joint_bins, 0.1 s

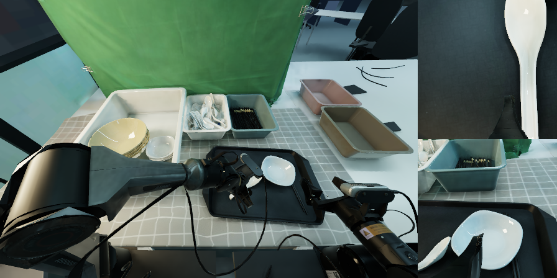R joints 2 1 2 2 20 1, 179 -289 143, 93 5 -35, 4 -100 -5, 100. L joints -61 106 -62 2 25 -3, 201 -69 47, 20 -36 -91, -87 -49 0, 45. Camera 2 37 545, 66 1 -75, -1 -100 -2

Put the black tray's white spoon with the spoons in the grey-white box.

128 128 128 128 128 128 255 128 130 129 128 124 127 114
